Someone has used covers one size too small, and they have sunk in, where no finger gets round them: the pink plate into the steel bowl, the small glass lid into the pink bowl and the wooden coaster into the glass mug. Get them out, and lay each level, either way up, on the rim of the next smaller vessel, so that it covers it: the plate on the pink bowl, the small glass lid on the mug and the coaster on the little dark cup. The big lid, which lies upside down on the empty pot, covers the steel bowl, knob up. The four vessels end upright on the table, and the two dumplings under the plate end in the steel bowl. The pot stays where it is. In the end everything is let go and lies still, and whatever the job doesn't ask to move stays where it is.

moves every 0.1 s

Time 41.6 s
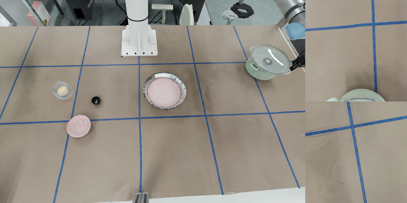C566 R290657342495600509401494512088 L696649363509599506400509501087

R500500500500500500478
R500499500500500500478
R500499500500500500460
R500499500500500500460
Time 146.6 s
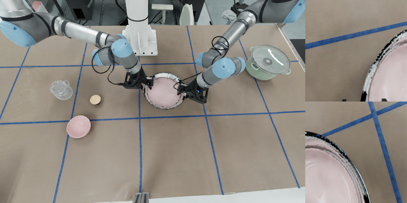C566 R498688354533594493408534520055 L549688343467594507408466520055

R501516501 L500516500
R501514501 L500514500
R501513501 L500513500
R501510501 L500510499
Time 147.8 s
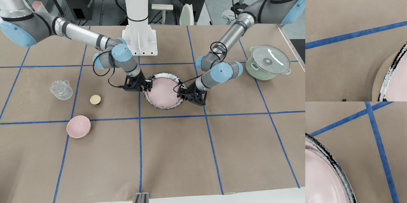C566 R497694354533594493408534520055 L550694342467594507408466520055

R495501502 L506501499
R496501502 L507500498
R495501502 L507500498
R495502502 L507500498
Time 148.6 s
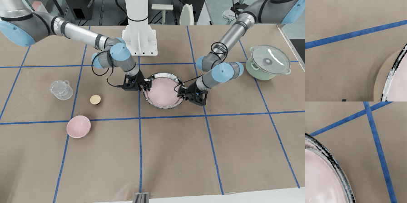C566 R496693354534594493408535520056 L550694343466594508409465521055

R496501501 L508498497
R496498501 L508496497
R496498501 L508496497
R495499501 L508497497
R495501501 L507498497
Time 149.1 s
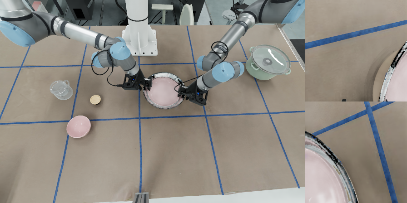C566 R496692355534594493408535520056 L550693343466594508409465521055

R495502500 L507499497
R495503500 L507500497
R495504500 L507500497
R495504500 L507501497
R495504500 L507501497
R495496500 L507493497
R495488500 L507485497
R495478500 L507475497
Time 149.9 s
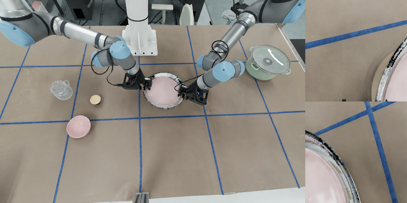C566 R496690355534594493408535520056 L550691343466594508409465521055

R495470499 L507468497
R495464499 L507462497
R495461499 L507458497
R498465499500500499488 L507464497
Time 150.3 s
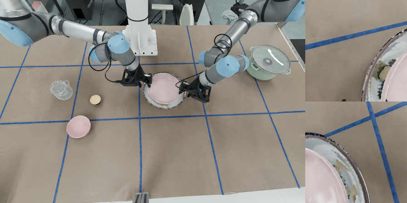C566 R496682355534594493408535520056 L550682343466594508409465521055

R501471498499501497488 L507471497
R504476498499501495477 L507478497
R506480498499501494477 L506483497
R506483497499501494474 L507486497
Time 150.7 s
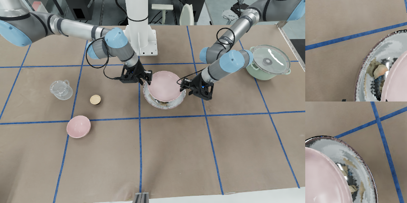C566 R498675355538592492410539519040 L550676342466594508409465521055

R507484497499500494477 L507487497
R507485497499500494474 L507488497
R508484497499500493477 L506488497
R505489498499500495476 L507491497
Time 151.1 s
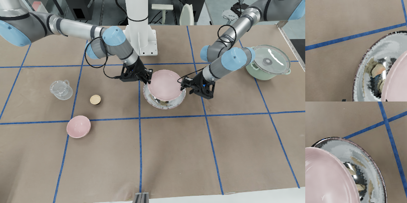C566 R500670354543590491412544519017 L551673342466594508409465521055

R503493498499500497479 L506494497
R500497499500500499487 L506497497
R498500499500501500490 L506499497
R497501499500501500493 L507500497
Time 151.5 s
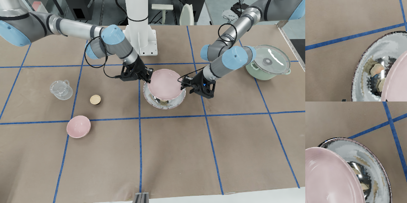C566 R501669354545589490413546518007 L551672343466594508409465521055

R497502499500501501493 L507500497
R497502499500500501493 L507500497
R497502499 L506500497
R497503499 L506500497
R497503499 L506500497
R497503500 L506500497
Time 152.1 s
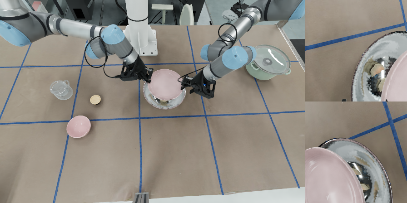C566 R501668354546588490413547518007 L551672343466594508409465521055

R497503500 L506501497
R497503500 L506501497
R497503500 L506501497
R497503500 L506501497
R497503500 L506501497
R497503500 L506501497
R497503500 L506501497
R497503500 L506501497
R497503500 L501497498
R497503500 L495493499
R497503500 L494479500
R497503500 L493465500
R498502499 L504453498
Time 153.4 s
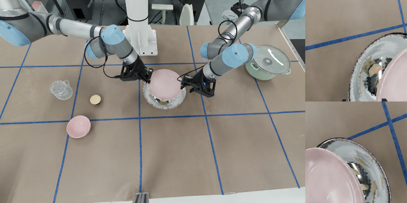C566 R501669354545589490413546518007 L550668342467594507408466520055

L517446496
L518457495
L516470496
L511482498
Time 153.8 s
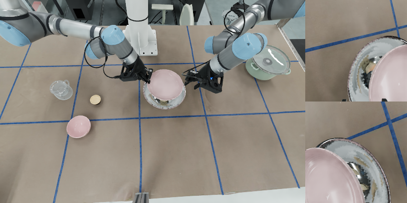C566 R501669354545589490413546518007 L553658342467594507408466520055

L506491499
L504495499
L502498500
hold
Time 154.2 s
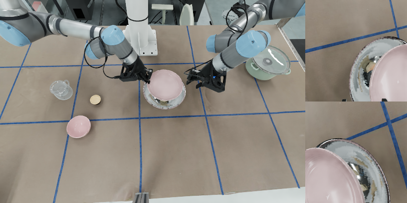C566 R500669353545589490413546519007 L554656341467594507408466520055

hold
hold
hold
hold
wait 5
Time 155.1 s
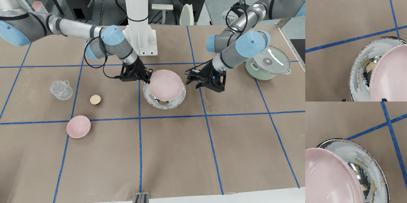C566 R500669353545589490413546519007 L554656341467594507408466520055

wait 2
R497500499500502500493
R486503493501507500493
R470506485501514501493
R451509475502522502493
R432511464502531503493
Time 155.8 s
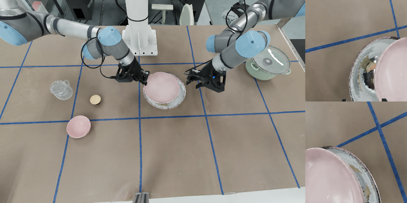C566 R494671350543589487415545528007 L554656341467594507408466520055

R414512457502538504493
R398511453502544504493
R387508451501549503493
R380505452500551502493
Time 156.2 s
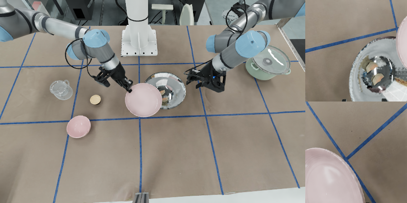C566 R472674340533591475428541556007 L554656341467594507408466520055

R378501455498552500493
R380497460497550499493
R388493465496547499493
R400491472496541498493
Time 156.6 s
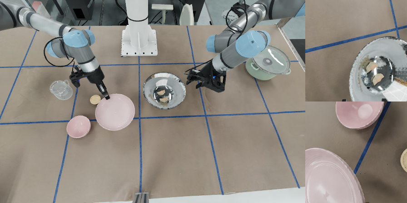C566 R443674330520591462457542580007 L554656341467594507408466520055

R416490478496534498493
R438491485496525498493
R459493490497516499493
R476495494498509499493
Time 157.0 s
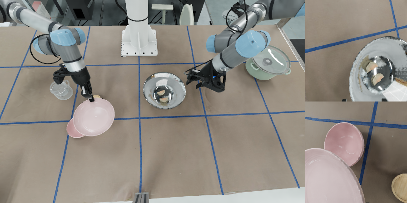C566 R427672326512589456477545586007 L554656341467594507408466520055

R488497497499505500493
R494498498
R497499499
R499499499
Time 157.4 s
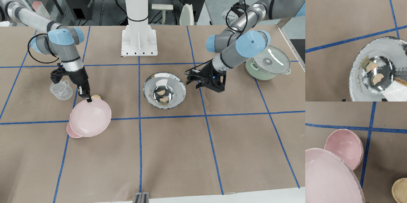C566 R425672325510589455479546586007 L554656341467594507408466520055

hold
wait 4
R496503498500506500493
R491505495500512500493
R489506494500514500493
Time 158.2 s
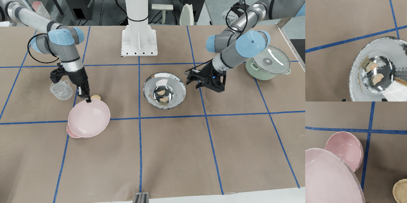C566 R424671324508589455483546587007 L554656341467594507408466520055

R486509493500518500493
R485511493500519500493
R486511494500519500493
R486511494500519500493
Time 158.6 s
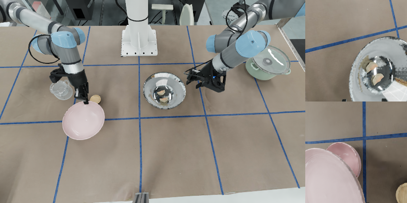C566 R420673322501589454497546589007 L554656341467594507408466520055

R486511495500518500493
R487511495500517500493
R488510496500515500493
R490510497501513500493
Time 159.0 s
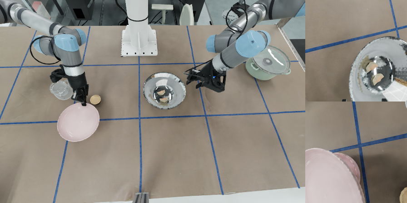C566 R417675321495589454510547588007 L554656341467594507408466520055

R491510497501511500493
R492510498501510500493
R493509497500509500493
R494507497500507500493
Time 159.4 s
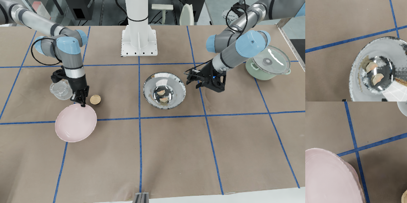C566 R415677320491589455517546587007 L554656341467594507408466520055

R495507498500506500493
R496507498500504501493
R497508499500503501493
R497508499
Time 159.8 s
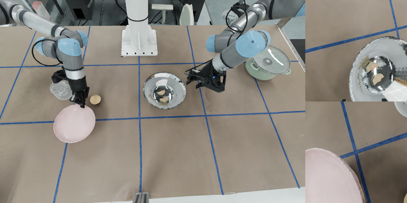C566 R414678320489589455521546586007 L554656341467594507408466520055

R498508500500502500493
R499508501
R499507501
R500506501
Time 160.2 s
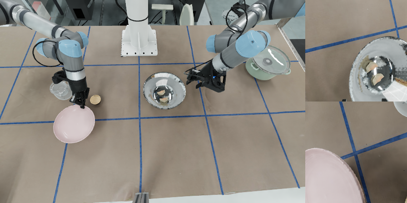C566 R414679319489589455522547586007 L554656341467594507408466520055

R500506501
R500506501
R500507501
R500507502
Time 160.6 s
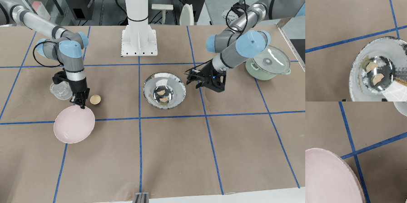C566 R414680319489589455522546586007 L554656341467594507408466520055

R500507502
R500507502
R500507502
R500507501
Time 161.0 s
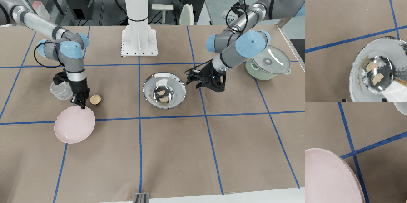C566 R414681319489589455522547586007 L554656341467594507408466520055

R499506501
R499505501
R500504501
R500503502
R500503502
R500503502
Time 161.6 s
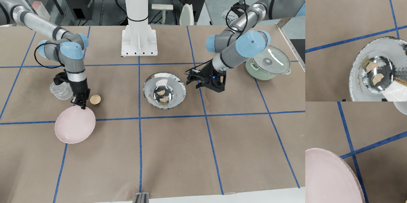C566 R414682319489589455522546586007 L554656341467594507408466520055

R500502501
hold
hold
hold
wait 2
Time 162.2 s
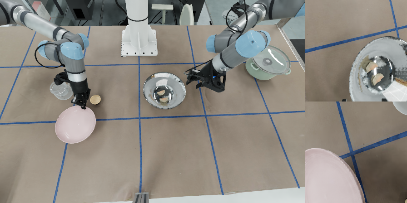C566 R414683320489589455522546586007 L554656341467594507408466520055

R500499500500500500523
R500499500500500500523
R500499500500500500523
R500499500500500500523
